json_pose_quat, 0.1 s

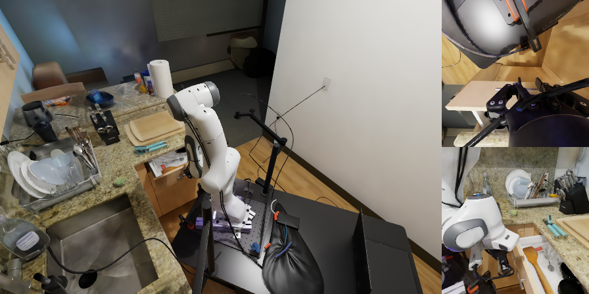R 267 -176 85, 19 -11 -98, 56 83 1, 43. Camera -231 586 1134, 28 -69 -67, -93 -37 0
{"arm": {"position": [0.267, -0.176, 0.085], "rotation": [0.106, 0.290, 0.951, -0.025], "gripper": 0.043}}

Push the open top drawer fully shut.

{"arm": {"position": [0.286, -0.192, 0.065], "rotation": [0.117, 0.297, 0.947, -0.035]}}
